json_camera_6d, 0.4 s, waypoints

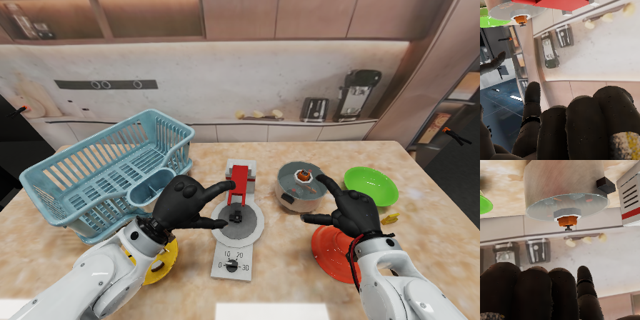R 206 116 525, -58 7 81, -42 82 -38, 93, tips -49 -97 190, -38 -205 190, -10 -141 106, 3 -138 95, 18 -131 88. L -42 97 453, 80 27 53, 24 -96 14, 65, tips -27 116 187, -20 195 186, -14 141 92, 4 140 85, 17 139 82. Camera 615, 0 -70 -71
{"right": {"position": [0.206, 0.116, 0.525], "rotation": [0.691, 0.567, 0.448, -0.425, 0.820, -0.383], "gripper": 0.093, "thumb": [-0.049, -0.097, 0.190], "index": [-0.038, -0.205, 0.190], "middle": [-0.010, -0.141, 0.106], "ring": [0.003, -0.138, 0.095], "little": [0.018, -0.131, 0.088]}, "left": {"position": [-0.042, 0.097, 0.453], "rotation": [-0.547, -0.015, 0.837, 0.237, -0.962, 0.138], "gripper": 0.065, "thumb": [-0.027, 0.116, 0.187], "index": [-0.020, 0.195, 0.186], "middle": [-0.014, 0.141, 0.092], "ring": [0.004, 0.140, 0.085], "little": [0.017, 0.139, 0.082]}}

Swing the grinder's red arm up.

{"right": {"position": [0.206, 0.116, 0.525], "rotation": [0.691, 0.567, 0.448, -0.425, 0.820, -0.383], "gripper": 0.093, "thumb": [-0.049, -0.097, 0.190], "index": [-0.038, -0.205, 0.190], "middle": [-0.010, -0.141, 0.106], "ring": [0.003, -0.138, 0.095], "little": [0.018, -0.131, 0.088]}, "left": {"position": [-0.036, 0.086, 0.471], "rotation": [-0.556, -0.421, 0.717, 0.560, -0.827, -0.051], "gripper": 0.066, "thumb": [-0.027, 0.116, 0.187], "index": [-0.020, 0.195, 0.186], "middle": [-0.014, 0.141, 0.092], "ring": [0.004, 0.140, 0.085], "little": [0.017, 0.139, 0.082]}}
